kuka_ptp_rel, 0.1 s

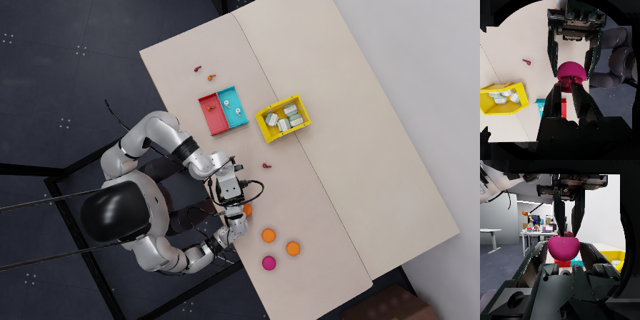R joints -20 -29 16 8 48 -14 67, 258 -27 154, 15 95 26, 99 -17 3, 49. L joints -127 34 -91 5 -57 63 -62, 269 -11 178, 2 -14 -99, -100 8 -4, 16. Camera 290 -60 1077, 3 8 -100, 92 -40 0

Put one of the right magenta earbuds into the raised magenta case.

R: GRIP(6.0)
L: PTP_REL {A1 0.00, A2 0.00, A3 0.02, A4 -0.08, A5 0.00, A6 0.00, A7 0.10}
L: GRIP(11.7)
